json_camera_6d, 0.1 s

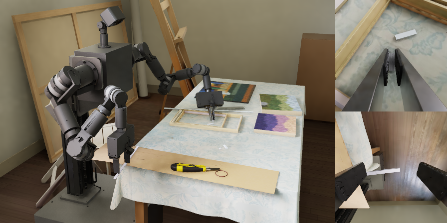R -192 227 1588, -2 93 36, -36 33 -88, 86. L 267 39 2236, 12 96 -24, -98 7 -19, 9. Camera 823, 0 -94 -34
{"right": {"position": [-0.192, 0.227, 1.588], "rotation": [0.934, 0.146, -0.327, -0.357, 0.325, -0.876], "gripper": 0.086}, "left": {"position": [0.267, 0.039, 2.236], "rotation": [0.164, -0.261, -0.952, -0.979, 0.072, -0.188], "gripper": 0.009}}

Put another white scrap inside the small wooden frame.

{"right": {"position": [-0.193, 0.227, 1.588], "rotation": [0.934, 0.146, -0.327, -0.358, 0.325, -0.875], "gripper": 0.086}, "left": {"position": [0.267, 0.041, 2.237], "rotation": [0.164, -0.262, -0.951, -0.979, 0.073, -0.188], "gripper": 0.000}}
